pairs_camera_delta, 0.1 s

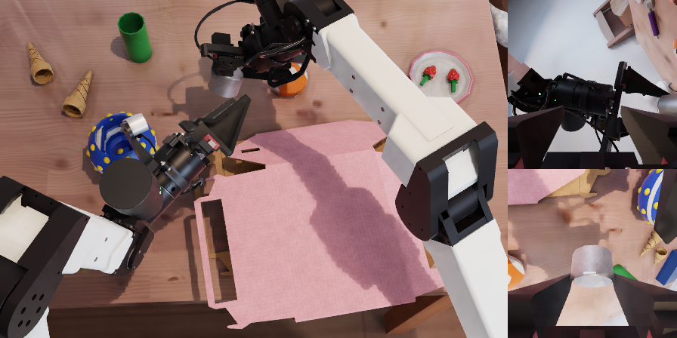R -36 -147 905, -52 16 84, -85 0 -52, 48. L -23 -84 795, 67 -72 16, -28 -5 96, 67. Camera 885, 0 -39 -92

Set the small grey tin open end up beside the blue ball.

R: position x=+10 y=+5 z=-18 rotation rx=-9.6 ry=-2.7 rz=+7.1 grip=-10 | L: position x=+0 y=+0 z=-1 rotation rx=-0.1 ry=+0.6 rz=-0.8 grip=-1
